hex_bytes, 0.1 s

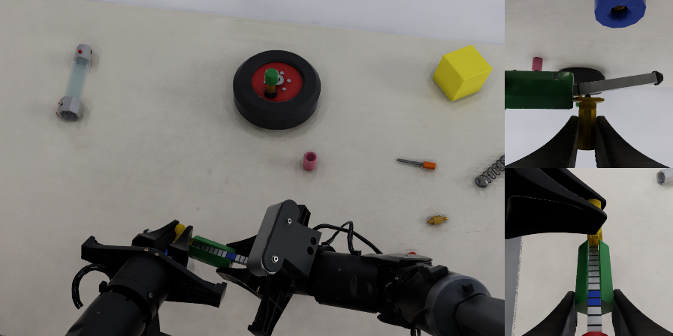R -24 607 203, -82 51 26, 34 7 94, 27. L -89 573 223, 28 53 80, -94 0 33, 12. Camera 722, 0 87 49, 100 0 0

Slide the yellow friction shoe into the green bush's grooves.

800800800800800800FFF8048068047F7800803FFF
